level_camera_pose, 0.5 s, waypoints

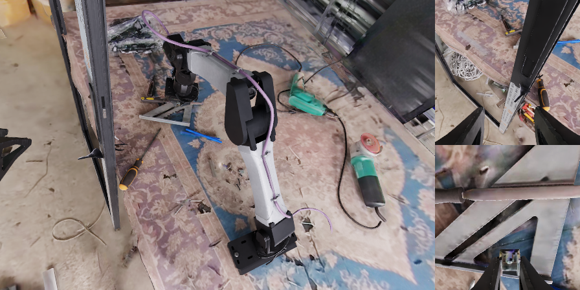R -14 612 522, -10 99 14, 99 9 5, 14. L -273 378 197, 29 57 77, 94 -2 -34, 39. Camera 675, 17 84 51, 98 -20 0
R497653380490599514599509505014 L432594299529557577594498466039

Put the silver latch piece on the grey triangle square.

R495658382491599513600508502000 L432594299529557577594498466038
